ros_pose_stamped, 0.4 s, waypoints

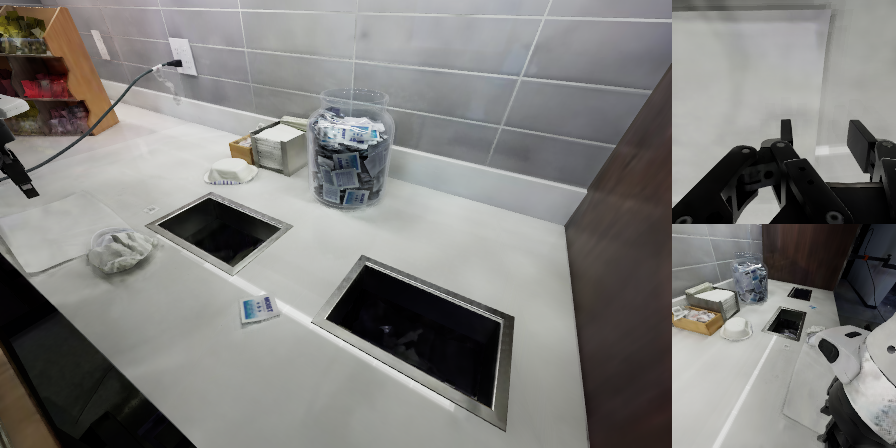R 298 350 53, 0 0 -100, 4 100 0, 46. Camera 236 -565 400, 67 43 -61, 56 -83 3
pose: {position: {x: 0.2981, y: 0.3496, z: 0.0528}, orientation: {x: -0.018, y: -1.000, z: 0.001, w: 0.001}}
gripper: {position: 0.0462}

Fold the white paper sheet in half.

pose: {position: {x: 0.3030, y: 0.3523, z: 0.0078}, orientation: {x: -0.021, y: -1.000, z: 0.000, w: -0.001}}
gripper: {position: 0.0461}
